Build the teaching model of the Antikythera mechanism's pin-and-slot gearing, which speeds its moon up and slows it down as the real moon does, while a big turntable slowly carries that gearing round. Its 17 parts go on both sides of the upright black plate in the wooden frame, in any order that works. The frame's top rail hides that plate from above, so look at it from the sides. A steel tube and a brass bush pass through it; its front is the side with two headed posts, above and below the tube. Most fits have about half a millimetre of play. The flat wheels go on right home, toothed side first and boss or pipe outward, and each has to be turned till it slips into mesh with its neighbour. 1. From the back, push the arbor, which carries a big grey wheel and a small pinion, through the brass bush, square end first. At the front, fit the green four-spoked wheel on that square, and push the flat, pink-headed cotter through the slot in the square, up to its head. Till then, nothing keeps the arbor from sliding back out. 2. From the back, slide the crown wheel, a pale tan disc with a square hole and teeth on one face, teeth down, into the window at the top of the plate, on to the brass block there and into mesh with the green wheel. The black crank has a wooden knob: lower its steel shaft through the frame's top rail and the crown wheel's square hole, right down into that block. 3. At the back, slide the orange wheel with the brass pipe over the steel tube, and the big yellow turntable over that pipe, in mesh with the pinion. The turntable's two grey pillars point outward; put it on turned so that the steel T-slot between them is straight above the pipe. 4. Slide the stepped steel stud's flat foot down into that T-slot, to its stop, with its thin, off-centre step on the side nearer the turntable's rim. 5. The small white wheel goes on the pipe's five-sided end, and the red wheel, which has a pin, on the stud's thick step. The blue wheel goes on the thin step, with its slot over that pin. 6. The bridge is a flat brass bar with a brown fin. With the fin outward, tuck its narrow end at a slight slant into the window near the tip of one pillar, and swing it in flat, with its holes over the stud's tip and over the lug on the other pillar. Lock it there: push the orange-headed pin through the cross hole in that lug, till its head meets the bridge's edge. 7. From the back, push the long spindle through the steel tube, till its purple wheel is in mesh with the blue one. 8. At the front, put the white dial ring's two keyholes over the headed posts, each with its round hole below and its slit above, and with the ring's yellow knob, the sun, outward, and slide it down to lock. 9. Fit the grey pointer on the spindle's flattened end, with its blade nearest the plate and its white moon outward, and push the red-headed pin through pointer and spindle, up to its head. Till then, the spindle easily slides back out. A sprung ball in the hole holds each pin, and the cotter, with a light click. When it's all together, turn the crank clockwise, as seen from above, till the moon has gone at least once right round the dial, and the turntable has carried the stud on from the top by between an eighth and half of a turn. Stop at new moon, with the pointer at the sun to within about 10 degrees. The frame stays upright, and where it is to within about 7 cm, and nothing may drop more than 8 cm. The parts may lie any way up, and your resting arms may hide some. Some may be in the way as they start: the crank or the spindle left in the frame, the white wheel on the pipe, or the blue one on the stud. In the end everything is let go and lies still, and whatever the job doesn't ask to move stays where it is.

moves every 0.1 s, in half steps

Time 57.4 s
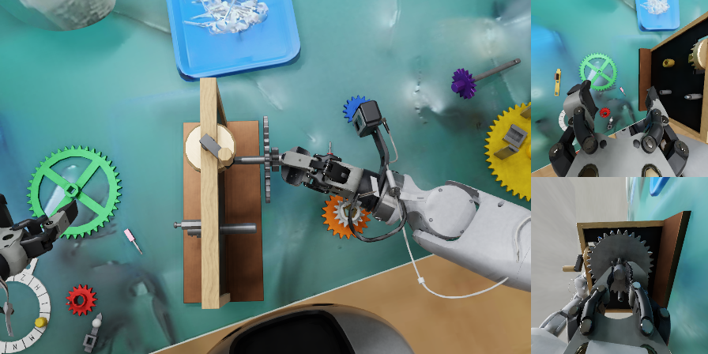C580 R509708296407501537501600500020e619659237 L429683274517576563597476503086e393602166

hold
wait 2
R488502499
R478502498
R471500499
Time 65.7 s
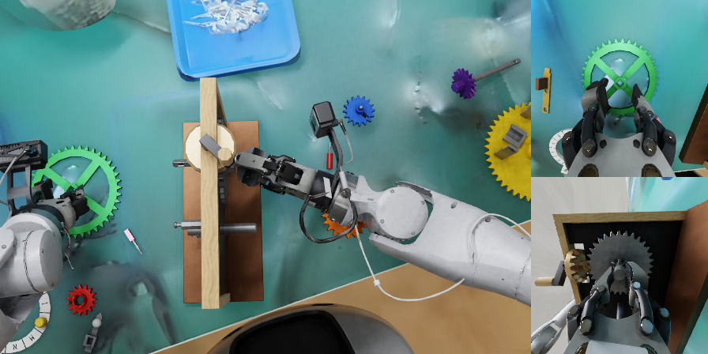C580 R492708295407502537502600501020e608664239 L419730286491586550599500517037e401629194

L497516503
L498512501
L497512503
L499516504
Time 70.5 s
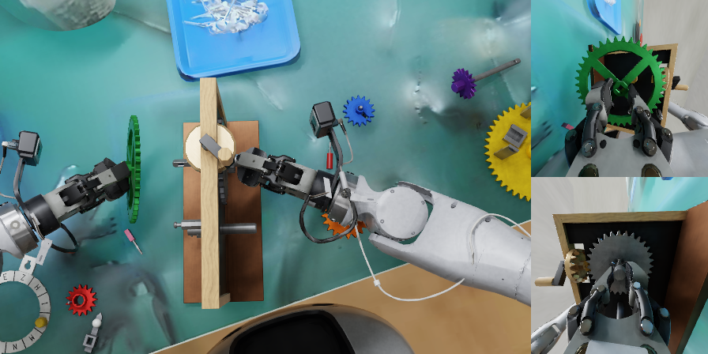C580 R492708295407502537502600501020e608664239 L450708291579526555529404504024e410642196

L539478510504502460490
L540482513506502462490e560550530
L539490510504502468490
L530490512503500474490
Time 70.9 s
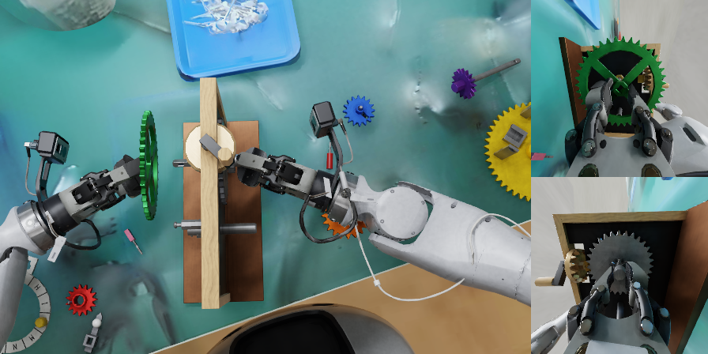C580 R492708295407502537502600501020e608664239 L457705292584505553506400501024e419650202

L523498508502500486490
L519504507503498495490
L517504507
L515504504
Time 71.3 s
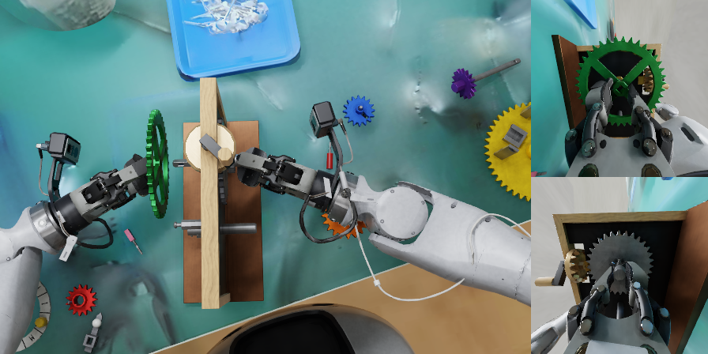C580 R492708295407502537502600501020e608664239 L460707293584502554502400500024e424652204

L515504504501502496490
L516506502
L517502507
L511496507
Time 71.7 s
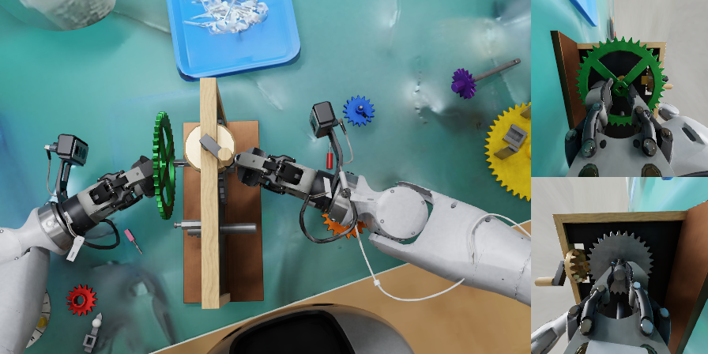C580 R492708295407502537502600501020e608664239 L462709293584501554501400501024e426653206

L507496506
L505494505
L505494503
L505492505
L503494505
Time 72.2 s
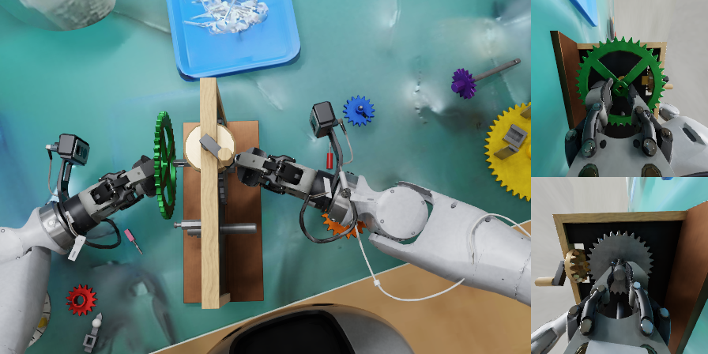C580 R492708295407502537502600501020e608664239 L462709293584501554501400501024e427654206

L503494505
L505492503
L505492503
L503494503
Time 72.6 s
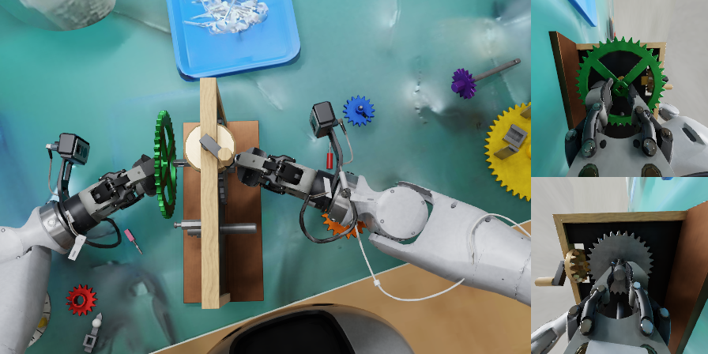C580 R492708295407502537502600501020e608664239 L462709293584501554500400500024e427653206

L503496503
L503494503
L505494503
L503494503
L503494503
L503496503
L503496503
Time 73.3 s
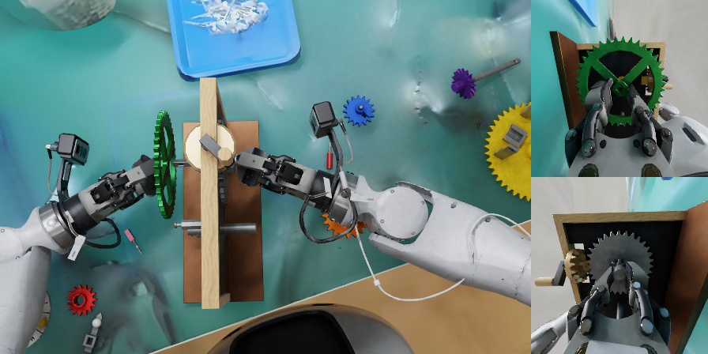C580 R492708295407502537502600501020e608664239 L462709293584501554501400501024e426653206

L503496503
L505494503
L505492503
L505492505
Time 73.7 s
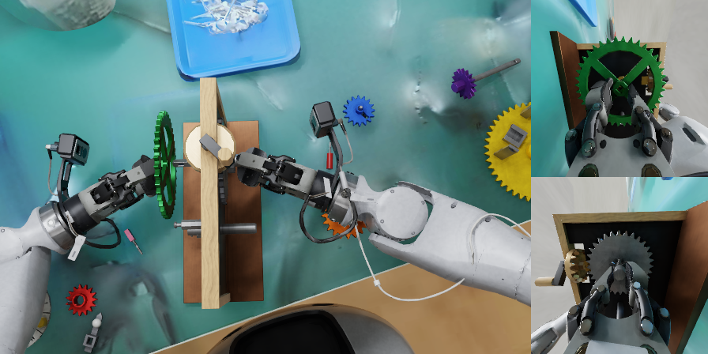C580 R492708295407502537502600501020e608664239 L462709293584501554501400500024e426653206

L503494503
L503496503
L505494503
L503494503
L505494503
L503494503
L503496503
L503496503
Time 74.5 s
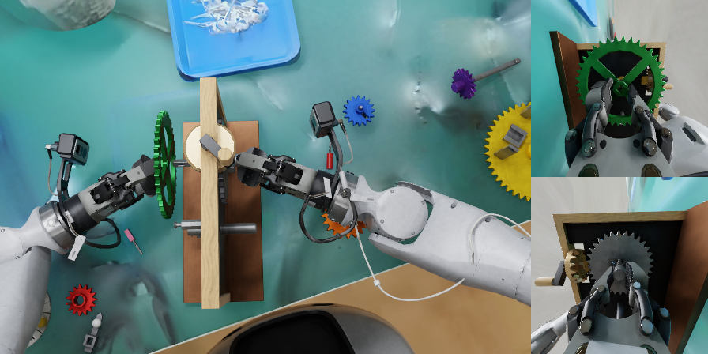C580 R492708295407502537502600501020e608664239 L462709293584501554501400501024e426653206

L503496503
L505494503
L505494503
L507494504
L509492504
L509492504
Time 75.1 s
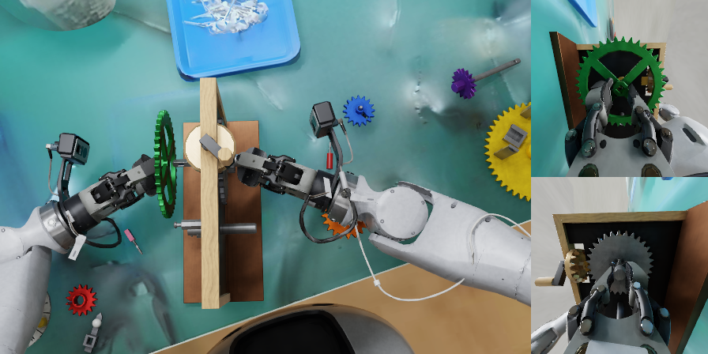C580 R492708295407502537502600501020e608664239 L462708293584500554500400500024e426653206

L508496502
hold
L504498501
L506496502
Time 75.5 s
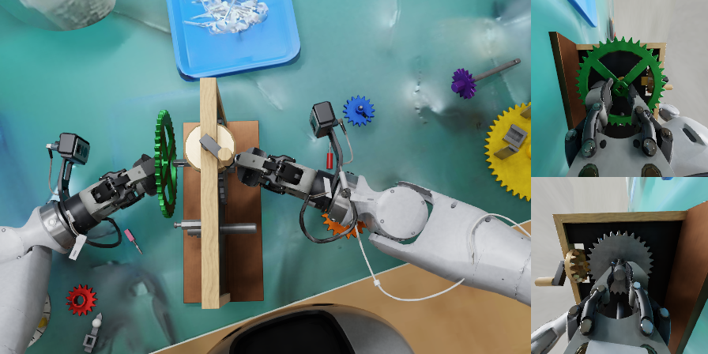C580 R492708295407502537502600501020e608664239 L462708293584501554500400500024e426653206

L506496502
L506496502
L506496502
L506496502
L504496501
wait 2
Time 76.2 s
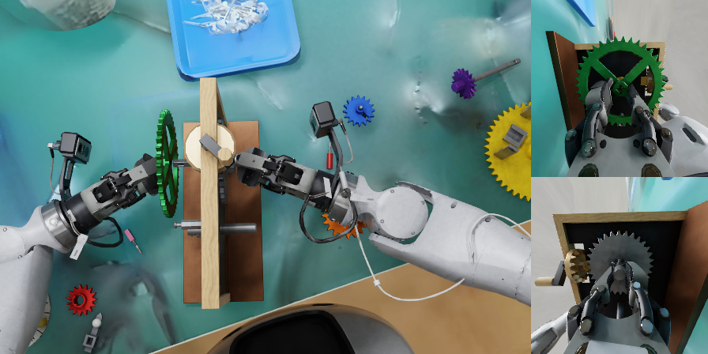C580 R492708295407502537502600501020e608664239 L463708293584500554500400500024e426654206

hold
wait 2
L504500501
L508500502
L510500501
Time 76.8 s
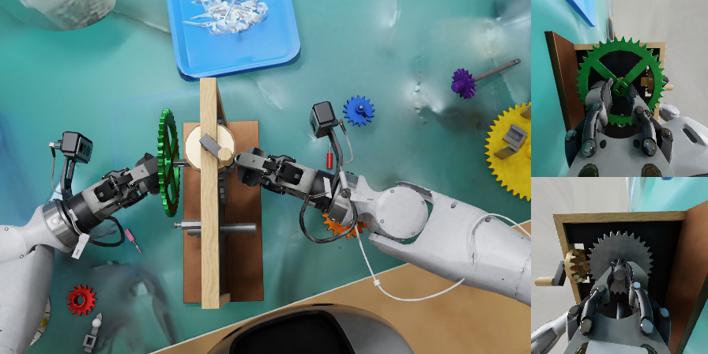C580 R492708295407502537502600501020e608664239 L464708294584500554500400500024e426654206

L510500501
L510500501
L510500501
L511500499
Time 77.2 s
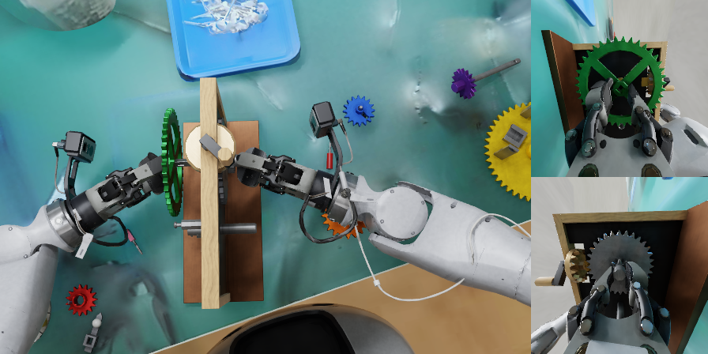C580 R492708295407501537502600501020e608664239 L465708294584500554500400500024e426654205

L507500498
L506500500
L504500501
L504500501
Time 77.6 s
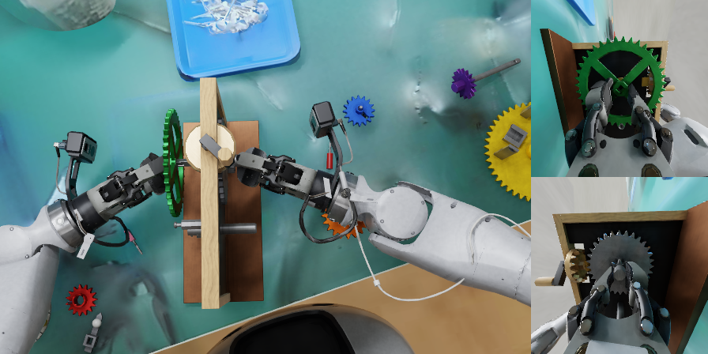C580 R492708295407501537502600501020e608664239 L465708294584500554500400500024e426654205

hold
hold
hold
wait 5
L513500499
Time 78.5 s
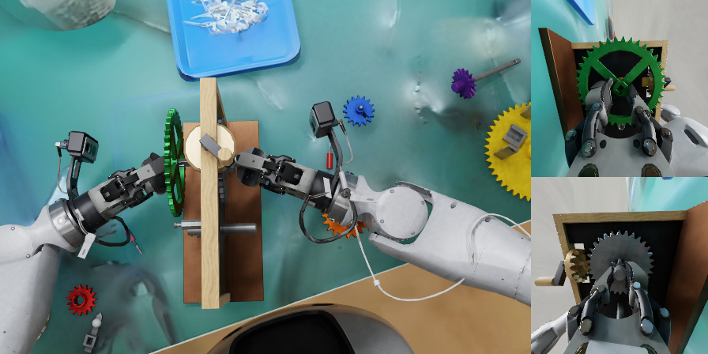C580 R492708295407501537502600501020e608664239 L466708294584500554500400500024e426654205

L523500500
L517500498
L511500499
L511500499
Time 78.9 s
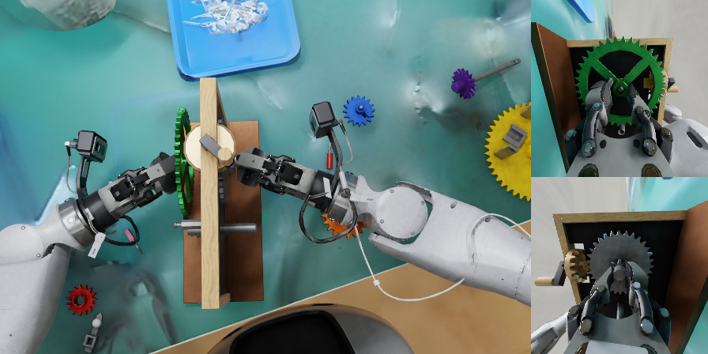C580 R492708295407501537502600501020e608664239 L470708294584500554500400500024e426654204

L513500499
L511500499
L509500498e505508487
L507500498e505510487
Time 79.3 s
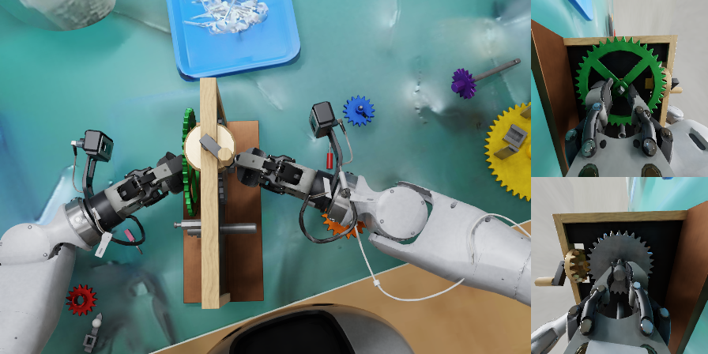C580 R492708295407502537502600501020e608664239 L472708294585500553501400500024e426655203

L506500500
L511500499
L511500499
L507500498
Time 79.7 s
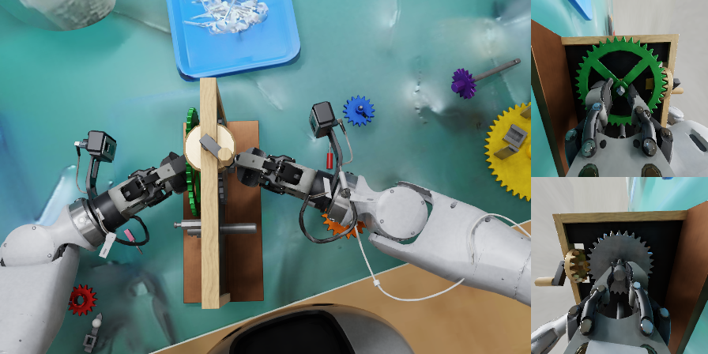C580 R492708295407502537502600501020e608664239 L473708294584500554500400500024e427656202

L504500499
L504500499
L504500499
L504500499
L504500499
L504500499
L504500499
L504500499
L504500499
L504500499
L504500499
L504500499
L502500499500500500514
L501500498500500500509
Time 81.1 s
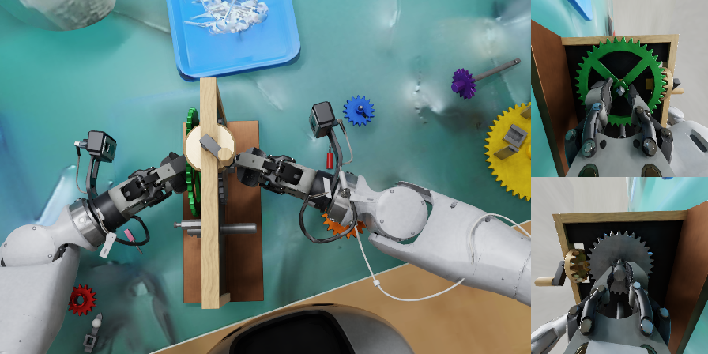C580 R492708295407502537502600501020e608664239 L473708294584500554500400499029e427656202

L501500498500500500507
L499504498
L474502489
L447502482
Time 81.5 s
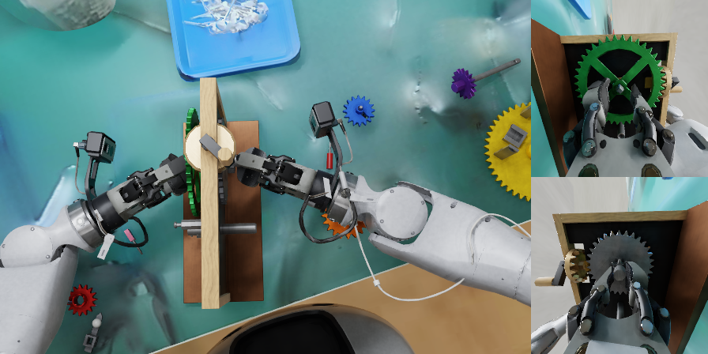C580 R492708295407502537502600501020e608664239 L471708293585499553500400499033e426656201

L431492486498484491500
L435480495496468484500
L454476492495466480500
L463474492497466481500e495514424
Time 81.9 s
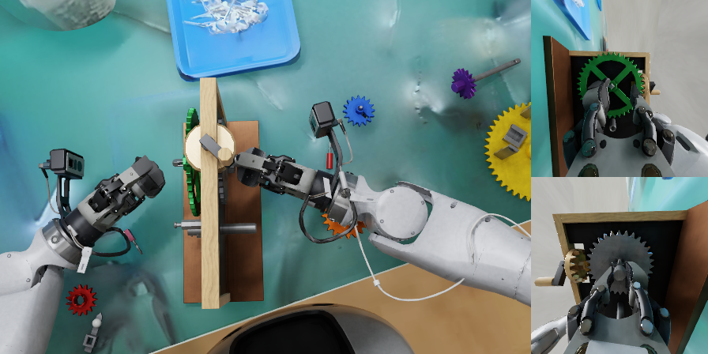C580 R492708295407502537502600501020e608664239 L460703293571492570489401500033e422656191

L470474496497466479488e505516427
L468472498497464479488
L471474499497466479492
L474474497497468481500
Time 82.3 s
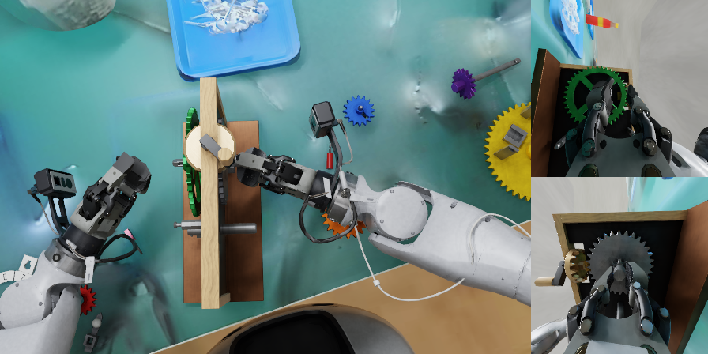C580 R492708295407502537502600501020e608664239 L454698294550484585474403497021e423658179

L476474498495466480500
L474474497495466478500
L478478496495468478500e525512451
L476480498493468480500e531514452
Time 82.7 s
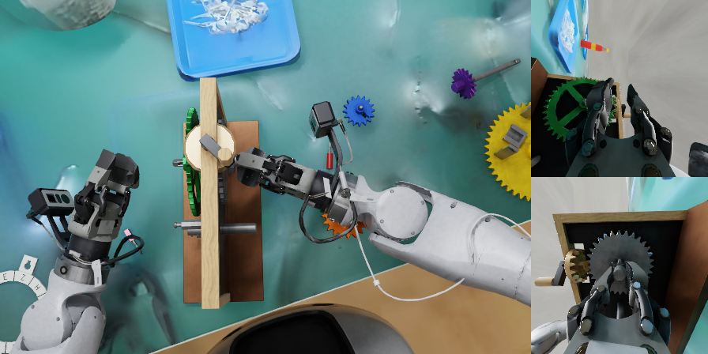C580 R492708295407502537502600501020e608664239 L449693294525482595462408493021e426659170

L478480496492466477500
L478484496492466477500
L483490495492470477500
L483492495490470477500
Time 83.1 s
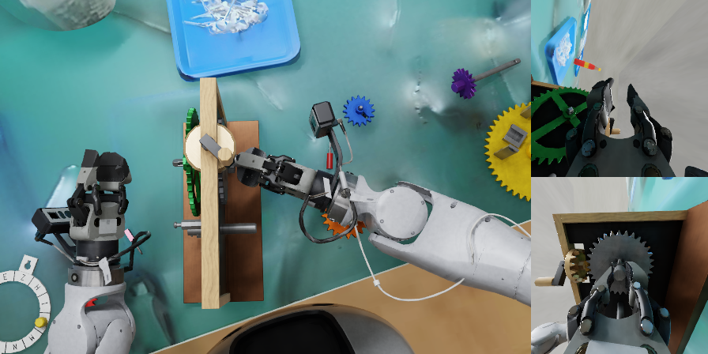C580 R492708295407502537502600501020e608664239 L444690294499487599450414488021e431661163

L481494493488470476500
L484496492486472476500
L484500492486472476500
L483502493486472476500
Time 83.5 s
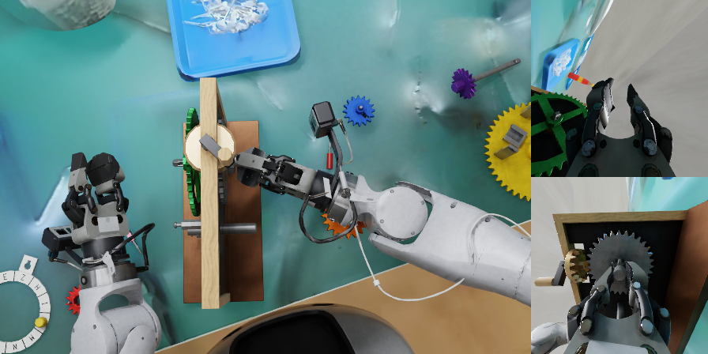C580 R492708295407502537502600501020e608664239 L440690293477500597439423485021e437663160

L486506492484474475500
L484506492484474475500
L484508490482476475500e543512495
L486512490482476473500e544514497
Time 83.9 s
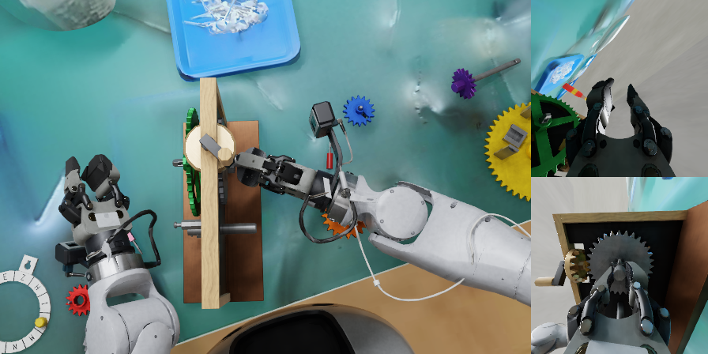C580 R492708295407502537502600501020e608664239 L436693292461518590428432483021e443665159

L483514487482474473500
L485516488482476473500
L486516490482478473500
L486516490480478474500
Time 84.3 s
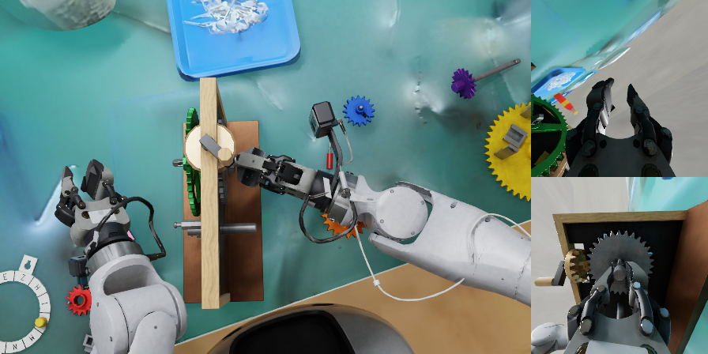C580 R492708295407502537502600501020e608664239 L434697289452539578420444479021e450668161

L486518490480480474500
L486518490482480473500
L486518490480480472500
L488518491480480474500
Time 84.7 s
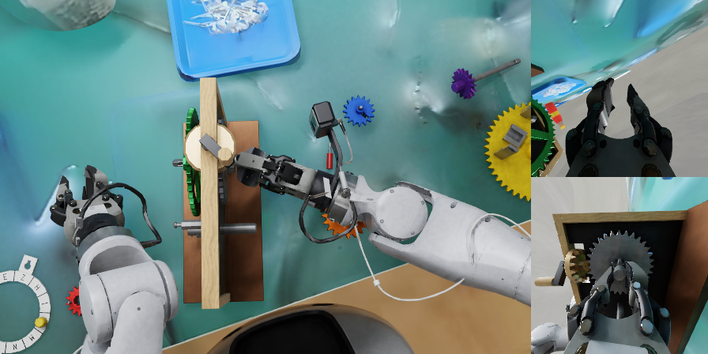C580 R492708295407502537502600501020e608664239 L431702286451560564413457474021e455669167

L488516491480480474500e533508542
L490520489478480474500e533508546
L492522490479478472500
L492522490480480474500
